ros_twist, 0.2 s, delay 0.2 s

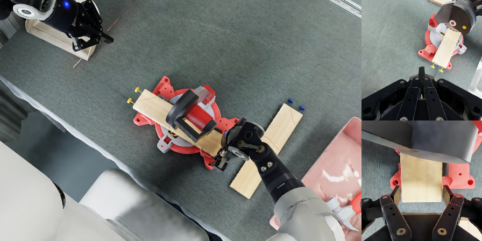R 402 -138 59, 2 20 -98, 100 3 2, 70. L 422 222 250, 29 -54 -79, -88 -48 0, 0. Camera 138 -179 1102, 24 16 -96, 56 -83 0

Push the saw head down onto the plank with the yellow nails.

right_twist: {linear: {x: -0.004, y: -0.021, z: 0.078}, angular: {x: 0.00, y: 0.02, z: 0.00}}
right_gripper: {position: 0.070}
left_twist: {linear: {x: 0.012, y: -0.140, z: -0.004}, angular: {x: 0.00, y: 0.00, z: 0.00}}
left_gripper: {position: 0.000}
